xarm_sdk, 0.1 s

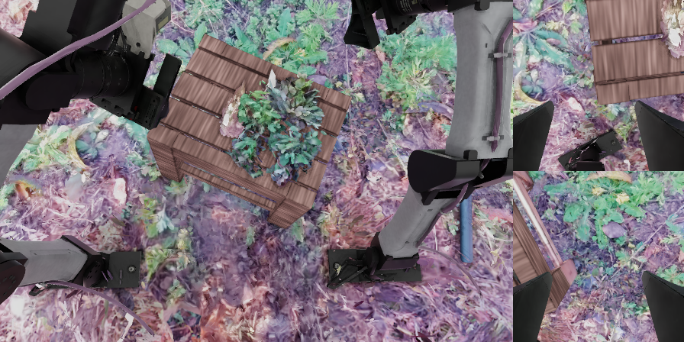R 410 -225 292, 44 48 -75, 66 -74 -9, 87. L 247 148 323, 47 -30 -83, -50 -87 3, 81. Camera -19 10 850, 27 -6 -96, -2 -100 6
right.set_servo_cartesian([410.1, -225.1, 291.8, -173.5, -40.6, 37.4])
right.set_gripper_position(848)
left.set_servo_cartesian([247.1, 148.2, 322.9, 178.0, -33.7, -28.8])
left.set_gripper_position(788)

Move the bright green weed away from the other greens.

right.set_servo_cartesian([410.0, -224.9, 291.8, -173.5, -40.7, 37.4])
right.set_gripper_position(849)
left.set_servo_cartesian([240.5, 63.1, 336.6, 179.1, -36.8, -38.8])
left.set_gripper_position(783)
